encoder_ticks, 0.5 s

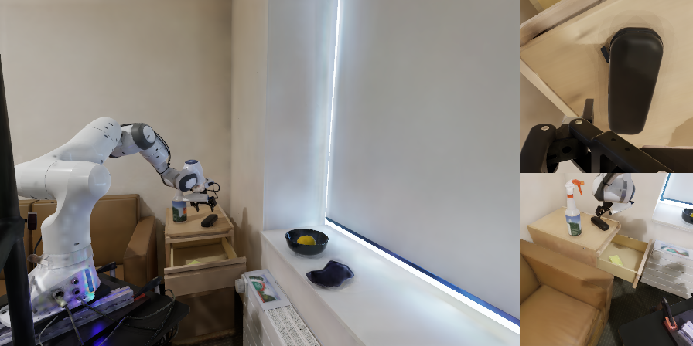R joints 25 57 -17 -81 33 159 -29, 806 145 94, 41 7 -91, -28 96 -5, 90. Camera -382 -806 542, 89 44 -14, 45 -89 2
2335,2700,1849,1130,2419,3852,1721,90

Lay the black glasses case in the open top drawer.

2296,2888,1848,1379,2398,3802,1767,90
